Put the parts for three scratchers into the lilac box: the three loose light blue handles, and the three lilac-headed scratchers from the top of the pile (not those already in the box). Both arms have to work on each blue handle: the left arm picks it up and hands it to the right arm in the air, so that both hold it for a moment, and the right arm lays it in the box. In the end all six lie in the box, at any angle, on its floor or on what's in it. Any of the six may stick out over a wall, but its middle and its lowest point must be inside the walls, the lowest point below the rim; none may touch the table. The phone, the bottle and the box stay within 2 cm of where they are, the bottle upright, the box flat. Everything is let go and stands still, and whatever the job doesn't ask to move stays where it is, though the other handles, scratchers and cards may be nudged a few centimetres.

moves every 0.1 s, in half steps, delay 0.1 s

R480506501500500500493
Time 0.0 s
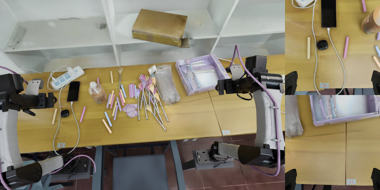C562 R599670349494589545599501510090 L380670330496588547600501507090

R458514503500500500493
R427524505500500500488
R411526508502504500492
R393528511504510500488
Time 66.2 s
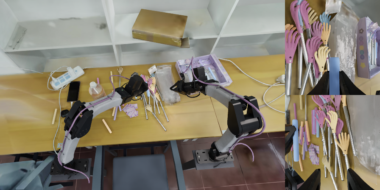C562 R536712368425561524564576508032 L507712379552554566564424512011

R397450483499512540500 L557482510508502462490
R436450500504510530500 L529506510503500478490
R463452512509508521500 L519516509501500486490
R485458517509506513500 L515520509501500490490
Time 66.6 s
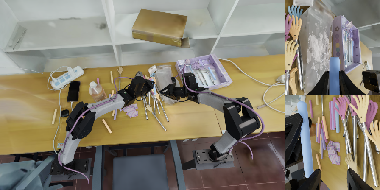C562 R524710364418552524554584502032 L512708379558545568554416509011

R489464513509504509500 L513522509501500492490
R493470510510502507500 L512520505
R491470507510502505500 L508506505
R495474508510502505500 L504492502
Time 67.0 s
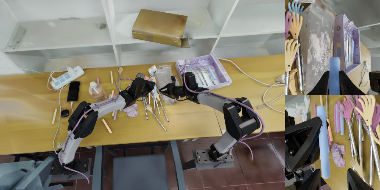C562 R523708365417549526551586502032 L514712380559544567552415510011

R498482506506502502500 L502488502
R498492504 L502492500
L500496500
hold
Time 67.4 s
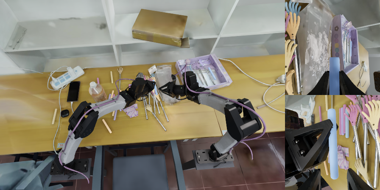C562 R523705366416547528550587504032 L514711380560542568551414509011

hold
hold
hold
hold
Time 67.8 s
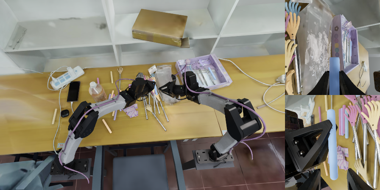C562 R523705366416547528550586504032 L514711380560542568551414509011

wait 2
R486508499
R472516496
R462520497
R462528501
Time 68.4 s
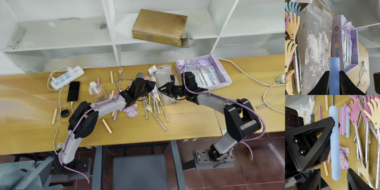C562 R519705364416547527550586506032 L514711380560542568551414509011

R472532506
R477530509
R483520511
R487518509
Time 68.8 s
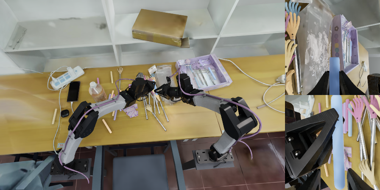C562 R515708364416547527550586505032 L514711380560542568551414509011

R493516510
R495514510
R497514508
R497516508 L500496500
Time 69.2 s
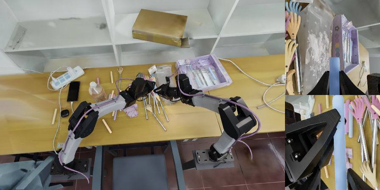C562 R515708364416547528550586505032 L514711380560543568551414509011

R497514508 L500496500
R498512506 L500496500
R500504504 L500496500
L500496500
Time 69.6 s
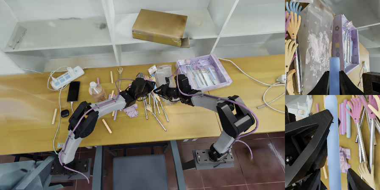C562 R514710365417548528551586504032 L514711380560543568551414509011

L500496500
L500496500
L500496500
L500496500
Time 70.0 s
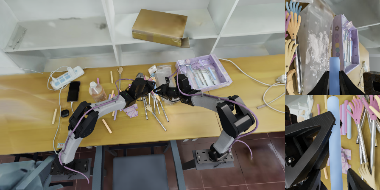C562 R514710365417547528551586505032 L514711380560543568551414509011

hold
R502504500500500500469 L500496500
R504506500500500500469
R502504500500498500487
R500502498500500500489
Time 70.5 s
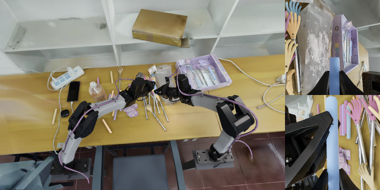C562 R514710365417548528551586505012 L514711380560543568550414510011

R500502496500498500489 L500498502500500502517
R500502496500498500489 L500496502500500502517
R522502501 L478484499500500502515
R540502505 L458472495
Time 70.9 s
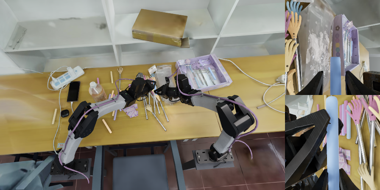C562 R514710365417548528551586505012 L514711380560543567551414510026

R561504510500498496490 L441472488499502510500
R575508511501496490490 L431480485499504522500
R593514516503494478490 L431508487493504544500
R607512525506490468490 L433542482486506561500
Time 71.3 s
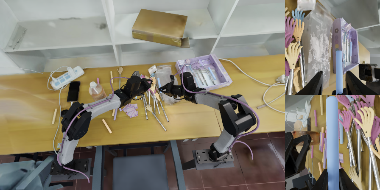C562 R525712370419551531554584504012 L506704379557546568556417509027

R626506540513488459490 L436568474481508577500
R639510545513484453490 L434570474478508583500
R648528540508484446490 L427574475478506587500
R652550532502484442490 L424592471476506591500
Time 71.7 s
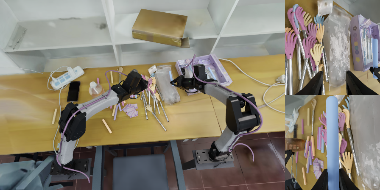C562 R546709384429560537569571514012 L499704377543565563578438510027

R652558528500484440490 L418620469474504596500
R654554528500484440490 L418634463469504600500
R654548532502484442490 L426630461472504594500
R654542534502486442490 L430618461474504586500
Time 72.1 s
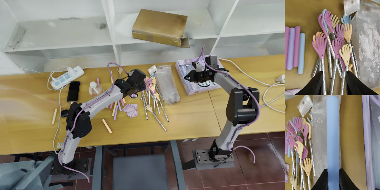C562 R568713393445574539583552519012 L492712376519579558594468512027

R654540534502486442490 L432618465480504565500
R654540536502486442490 L440618472485502545500
R648538536500488444490 L451620479488500529500
R642536533499488448490 L469616488493500520500
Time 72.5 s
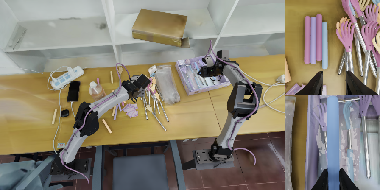C562 R595717406468584544594523525012 L485727371497587550599497511027

R619532524497490456490 L486582501499500510500
R597528514497490462490 L490564503501498508500
R558524498494492476490 L488554501499498510500
R527520488491494485490 L486552497497498512500
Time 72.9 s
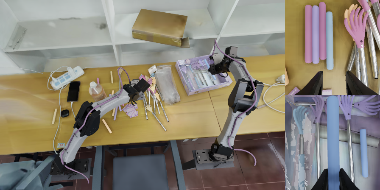C562 R612720413483587547596503529012 L485731371498586551599496511027

R509516483488496493490 L482552495495498512500
R503514482490498497490 L482554493495498514500
R501514482490498499490 L480554493495498514500
R499516482490500499490 L480554493493498514500
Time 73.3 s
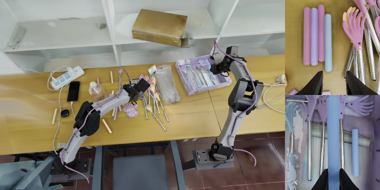C562 R613720413485587547595500530012 L485732372498585552599496511027

R499514482490500501490 L480550493493498512500
R499512486492500501490 L486532493495500508500
R499508492 L492512495
R500504496 L500496500
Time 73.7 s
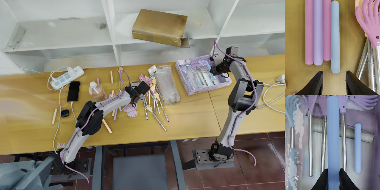C562 R613722411485589543595501531012 L483739370493587549599501511027

L502490502
R502496504 L502492502
R502494504 L502492502
R502494504 L502492502
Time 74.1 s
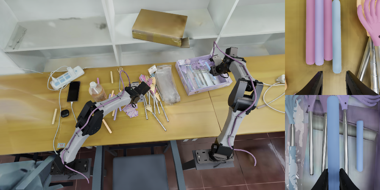C562 R612722410485589542595502531012 L482739371493587549599502511027

R502496502 L502492500
L502494500
L502494500
L500494500
L500494500
L502494500
